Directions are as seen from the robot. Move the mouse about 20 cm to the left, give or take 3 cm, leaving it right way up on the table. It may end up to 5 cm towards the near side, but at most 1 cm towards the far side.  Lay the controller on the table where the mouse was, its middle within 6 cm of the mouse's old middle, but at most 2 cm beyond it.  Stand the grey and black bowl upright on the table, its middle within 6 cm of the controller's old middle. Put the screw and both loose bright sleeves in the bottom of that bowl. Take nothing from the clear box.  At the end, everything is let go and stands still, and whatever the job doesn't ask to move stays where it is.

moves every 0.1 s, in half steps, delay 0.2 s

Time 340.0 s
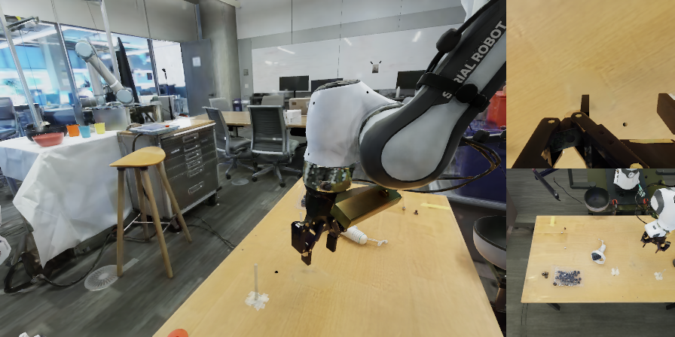C519 R530589357496600506415500448065e615448321

R551482562503494502500
R557480571505494504500
R545482557503494502500
R548482559503494502500
R551480562503494502500
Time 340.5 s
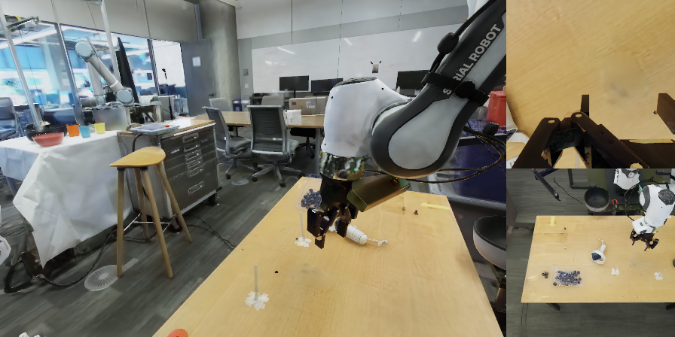C519 R541588370495600508415500447065e620445324

R557480571505494504500
R545482557503494502500
R548482559503494502500
R548482562503494502500
R555480570505494504500
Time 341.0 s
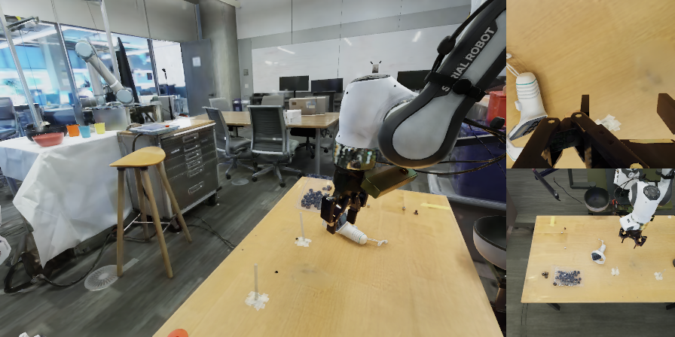C519 R549587381494599510416500446065e624444327

R545482557503496502500
R545484560
R548486562502496504500
R549486568504496505500
R542488557502496504500
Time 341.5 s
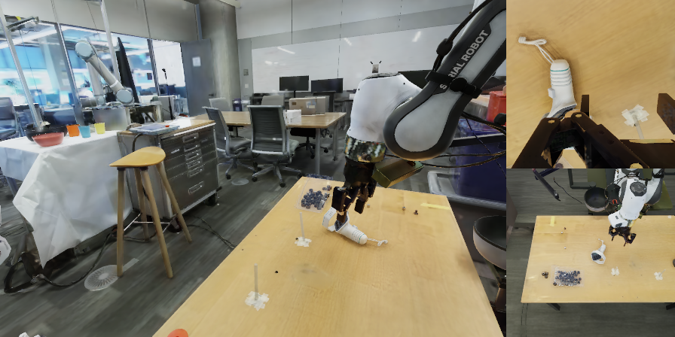C519 R559586392493599512416501445065e628443330

R536496548
R526502538
R520506533502496504500
R514510531
R511512529
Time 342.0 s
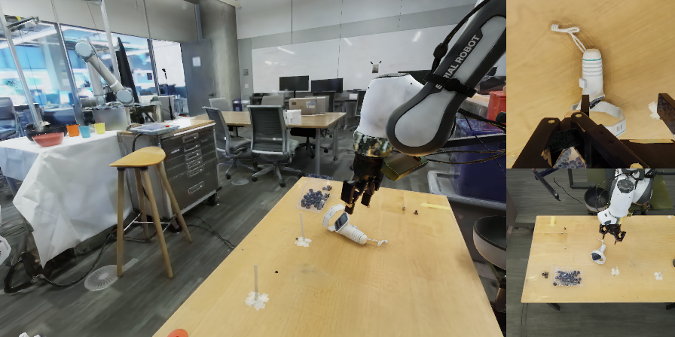C519 R567586401493599513417501444065e630443333

R509512527
R508512526
R505510526
R503510525
R502508524
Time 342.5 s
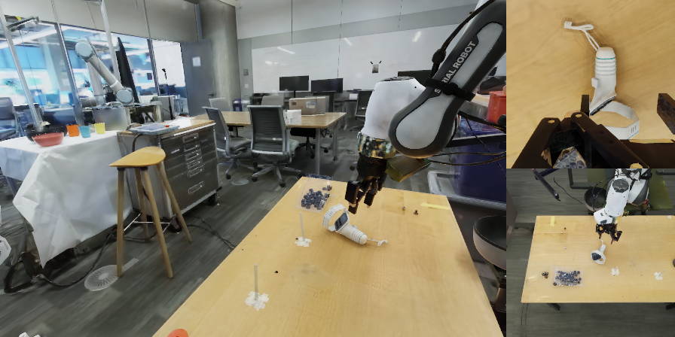C519 R571588405492599514417501444065e631443335

R497506520
R494504518
R491502516
R489502514
R489502514
